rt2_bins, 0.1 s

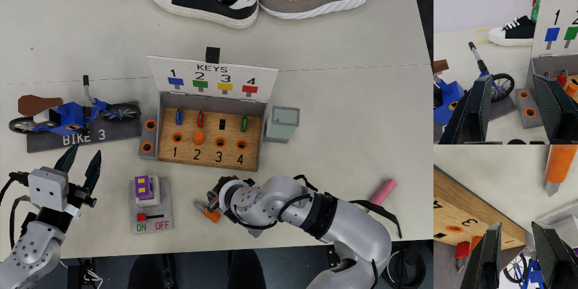R 254 -49 68, 32 34 -88, -73 68 0, 27. L 298 166 205, 93 -30 -20, -31 -95 0, 36. Camera 133 -46 835, 27 -1 -96, -3 -100 0

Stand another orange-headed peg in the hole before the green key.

0 125 128 127 127 129 130 167 128 128 128 128 128 128 142
